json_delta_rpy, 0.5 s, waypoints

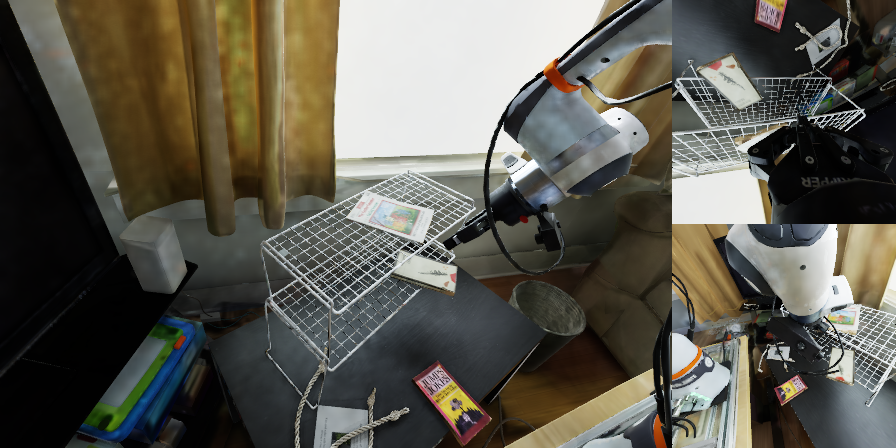R 432 19 428, 29 48 -83, -52 80 29, 4. Camera 47 461 868, 72 -32 -62, -36 -93 7

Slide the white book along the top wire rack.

{"arm": {"position": {"x": 59.3, "y": 51.1, "z": 34.9}, "rotation": {"roll": -5.8, "pitch": -3.9, "yaw": 21.6}, "grip": 0.48}}
